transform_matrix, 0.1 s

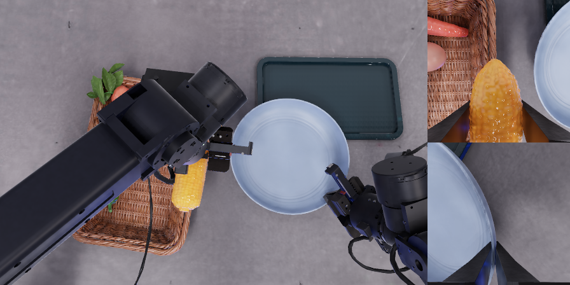R 228 -186 71, 35 33 -87, -65 -59 -49, 4. L 291 30 136, 18 -9 -98, -13 -99 7, 43. Camera 131 2 754, 27 0 -96, 0 -100 0
right matrix: 0.675 -0.647 0.355 0.228 -0.738 -0.587 0.333 -0.186 -0.008 -0.487 -0.873 0.071; gripper: 0.004
left matrix: 0.976 -0.128 0.175 0.291 -0.113 -0.989 -0.095 0.030 0.185 0.073 -0.980 0.136; gripper: 0.043

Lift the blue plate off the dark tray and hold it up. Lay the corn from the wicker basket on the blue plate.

right matrix: 0.675 -0.647 0.354 0.228 -0.738 -0.587 0.333 -0.185 -0.008 -0.486 -0.874 0.071; gripper: 0.000
left matrix: 0.984 -0.001 0.180 0.298 0.020 -0.993 -0.113 -0.003 0.179 0.115 -0.977 0.138; gripper: 0.000
